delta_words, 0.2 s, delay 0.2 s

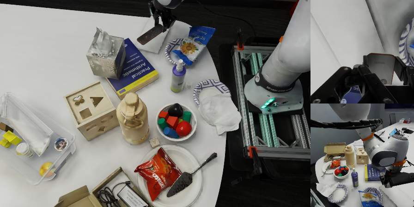R 24 741 756, -5 100 0, 69 3 -73, 46. Camera 848, 0 89 46, 100 0 0

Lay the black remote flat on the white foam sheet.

R right 3 down 43 away 102 tipaway 2 ccw 14 close 40
